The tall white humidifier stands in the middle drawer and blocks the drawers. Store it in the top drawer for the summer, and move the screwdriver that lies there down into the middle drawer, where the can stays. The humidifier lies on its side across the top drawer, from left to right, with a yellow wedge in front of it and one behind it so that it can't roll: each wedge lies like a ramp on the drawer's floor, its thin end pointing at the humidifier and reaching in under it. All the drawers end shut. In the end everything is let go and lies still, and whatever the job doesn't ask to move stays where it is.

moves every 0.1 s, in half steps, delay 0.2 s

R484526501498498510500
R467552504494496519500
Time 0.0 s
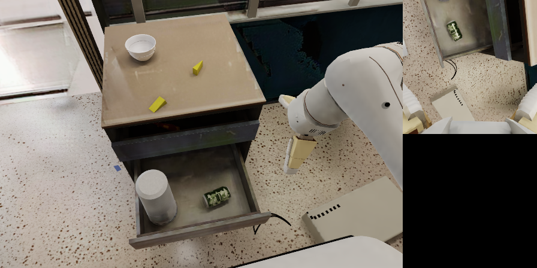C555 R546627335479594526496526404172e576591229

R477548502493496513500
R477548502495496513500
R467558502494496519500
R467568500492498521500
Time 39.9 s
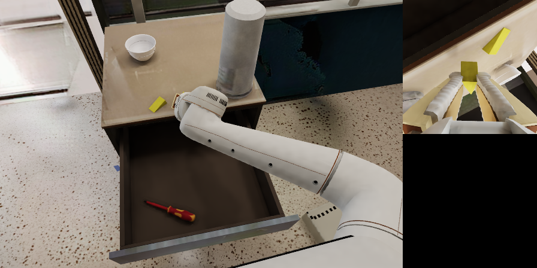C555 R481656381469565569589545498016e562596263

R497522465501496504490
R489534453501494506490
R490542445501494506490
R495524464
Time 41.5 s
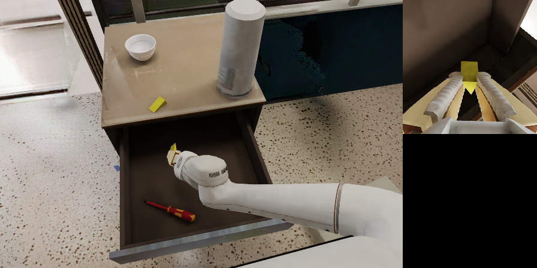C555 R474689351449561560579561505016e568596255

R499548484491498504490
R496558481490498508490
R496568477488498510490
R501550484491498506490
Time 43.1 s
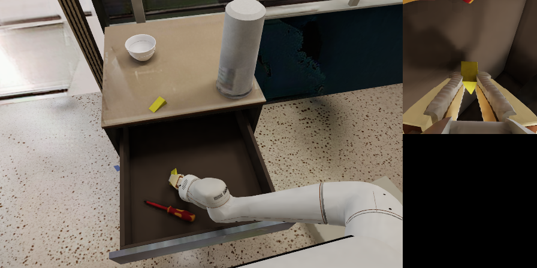C555 R472716344442563552573568500016e576612272

R500504500
hold
hold
hold
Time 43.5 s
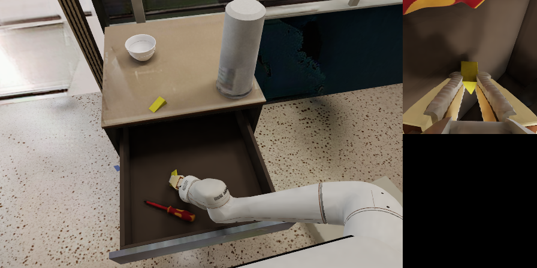C555 R473718343442563551573568499016e576613273

R498500500502498500514
R498498500500498500512
R500500500500500500509
R502504500
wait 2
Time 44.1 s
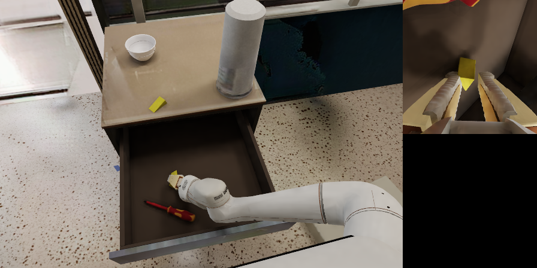C555 R472717344441562552573569501026e576613273

R518502501
R534502504
R547502509
R553502512
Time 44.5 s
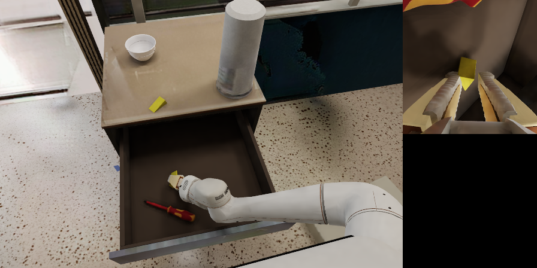C555 R473717343440562551572569501026e577613272

R556474507
R555446498502504498500
R530406514512512490500
R509388528519520483500
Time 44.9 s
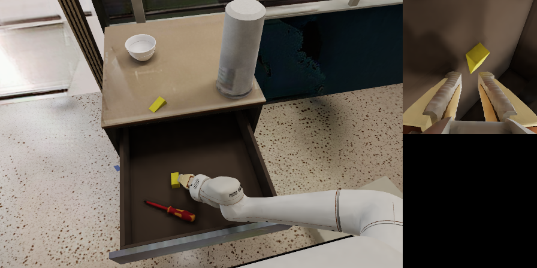C555 R484713343441563551572569499026e578608263

R481380537522520482500
R473386544520520481500
R460386549516516481500
R456390551514514482500
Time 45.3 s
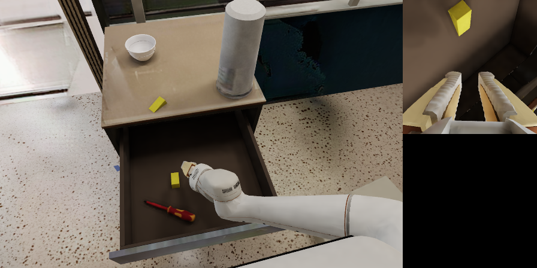C555 R485693351460563566581559493026e571598253

R466430530508508491500
R480472508
R497490504
R498490502
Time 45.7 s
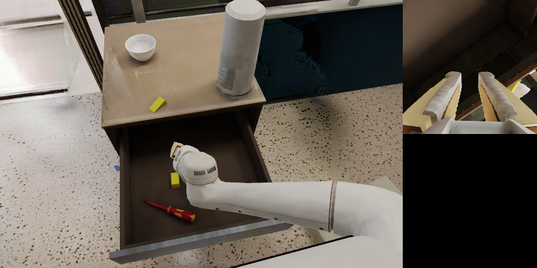C555 R480681357470563572584553490026e566595254

R498490502
R498494502
R498496502
hold
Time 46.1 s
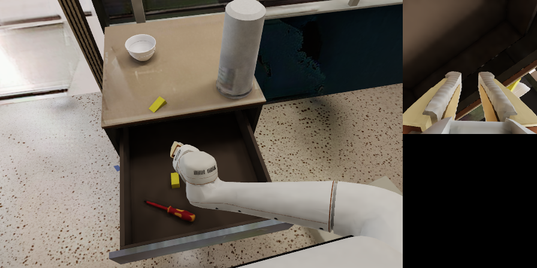C555 R480680357470563572584553490026e566595254

hold
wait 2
R488476518500504492540
R476454538497508483540
R455436553496508479539
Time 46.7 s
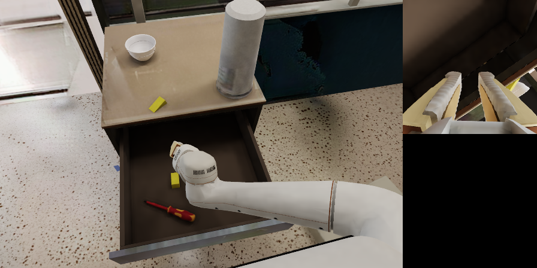C555 R480678359473563573586550489041e564596257

R447432563494510477520
R440434570492512476508
R437440573493510474500
R440462568494510477500
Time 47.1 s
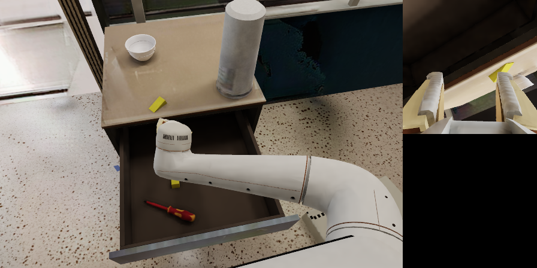C555 R474664370489568573592535481079e556597268

R448480559496510481500
R457490555496510481500
R464506558494512477500
R467522557493514474500
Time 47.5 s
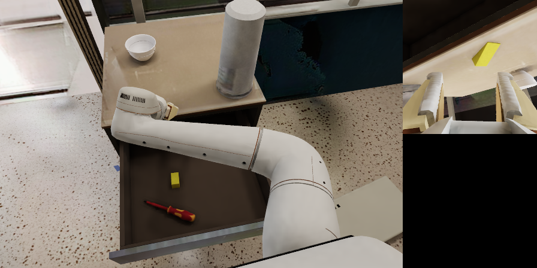C555 R465655386510571570594516470079e536603286

R472526539495510483500
R483534525498504491500e448508515
R498538520e471498503
R499534514501502496500
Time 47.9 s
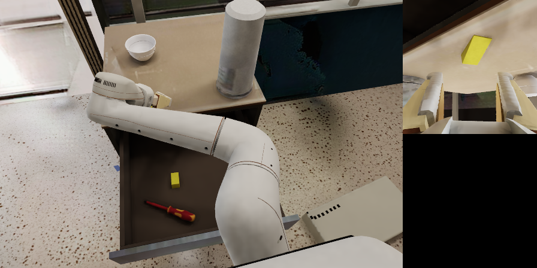C555 R462659395524571566593503463079e522608295

R500528510
R500526510498502498500
R502522509
R503518507e484494497
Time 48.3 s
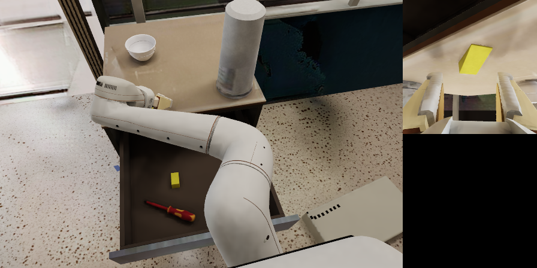C555 R462664397526570566593501462079e518608295

R501516506e483492493
R499510504500500498500
R497510504
R499512504
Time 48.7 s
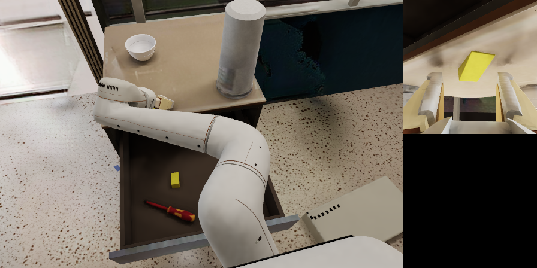C555 R462666398527570566592501462079e517608295

R499514504
R500510502e488496498
R502508500e489496496
hold
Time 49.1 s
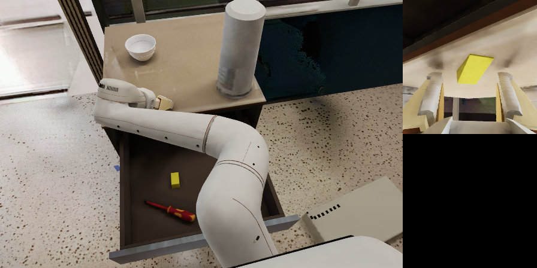C555 R462668399527570566592500462079e516608295

hold
hold
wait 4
R500500500500502498460
R500500500500502498460
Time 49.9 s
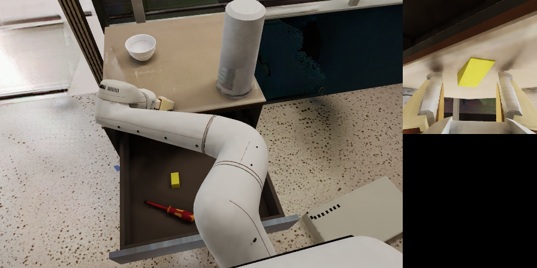C555 R462668399527570566592500462079e515608295

R498500502500500500460
R500502502500500500460
R500502500500500500466
R500502500498500500473
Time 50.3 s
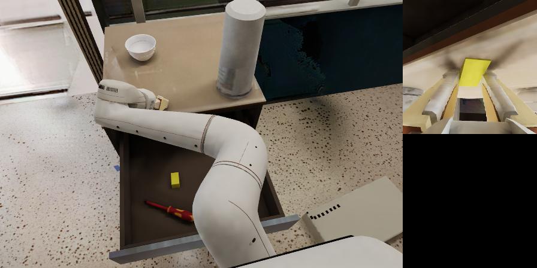C555 R462668399528570566592500461031e515608295

R502500500500500500473
R502500500500500500473
hold
hold
